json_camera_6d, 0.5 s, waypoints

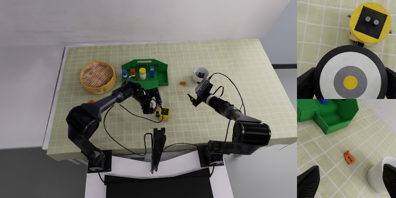R 256 -53 1011, -42 -43 80, 60 -79 -11, 77. L 9 34 970, 36 38 85, 21 86 -47, 76. Camera 991, 0 -48 -88
{"right": {"position": [0.256, -0.053, 1.011], "rotation": [-0.684, -0.431, -0.589, 0.598, -0.793, -0.115], "gripper": 0.077}, "left": {"position": [0.009, 0.034, 0.970], "rotation": [0.909, -0.345, -0.236, 0.205, 0.861, -0.466], "gripper": 0.076}}

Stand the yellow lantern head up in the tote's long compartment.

{"right": {"position": [0.157, 0.073, 1.010], "rotation": [-0.510, -0.476, -0.716, 0.213, -0.877, 0.431], "gripper": 0.078}, "left": {"position": [0.090, 0.054, 0.968], "rotation": [0.919, -0.319, -0.230, 0.181, 0.862, -0.473], "gripper": 0.035}}
